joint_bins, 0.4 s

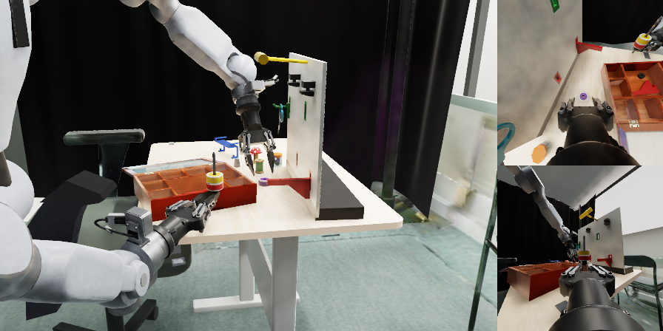R joints -39 68 -55 74 24 44 17, 411 151 64, 63 75 20, 76 -65 0, 16. L joints 149 45 -60 -49 -72 -18 52, 563 383 35, 14 -48 -87, -96 -27 0, 57. Camera 350 -734 406, 15 94 -30, 99 -15 0

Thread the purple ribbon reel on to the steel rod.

128 128 128 128 128 128 128 0 138 134 125 135 125 125 126 57
